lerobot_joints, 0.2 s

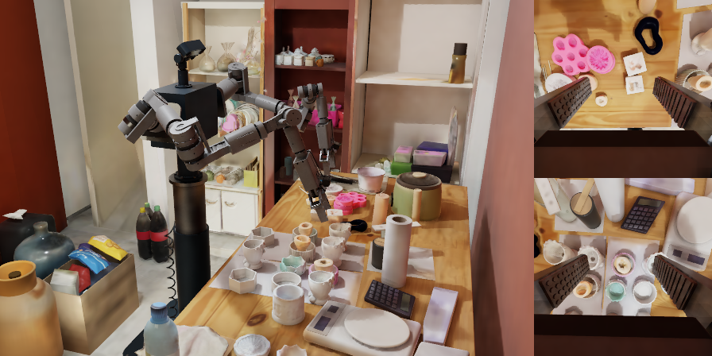R joints -35 42 64 -87 67 90 28, 630 -379 228, 39 6 -92, 15 -99 0, 79. L joints 4 93 -49 -66 -58 110 -69, 530 108 198, 16 0 -99, -1 -100 0, 79. Camera 932 -1741 851, -32 88 -34, 94 34 0
{"right_j1.pos": -35.4, "right_j2.pos": 41.8, "right_j3.pos": 64.3, "right_j4.pos": -86.8, "right_j5.pos": 66.9, "right_j6.pos": 90.2, "right_j7.pos": 27.9, "right_grip.pos": 98, "left_j1.pos": 4.3, "left_j2.pos": 93.0, "left_j3.pos": -49.0, "left_j4.pos": -66.3, "left_j5.pos": -57.5, "left_j6.pos": 110.5, "left_j7.pos": -68.8, "left_grip.pos": 99}

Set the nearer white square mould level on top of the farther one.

{"right_j1.pos": -35.3, "right_j2.pos": 42.3, "right_j3.pos": 63.9, "right_j4.pos": -86.6, "right_j5.pos": 66.6, "right_j6.pos": 90.3, "right_j7.pos": 27.7, "right_grip.pos": 100, "left_j1.pos": 4.3, "left_j2.pos": 93.2, "left_j3.pos": -48.9, "left_j4.pos": -65.9, "left_j5.pos": -57.5, "left_j6.pos": 110.3, "left_j7.pos": -68.8, "left_grip.pos": 100}
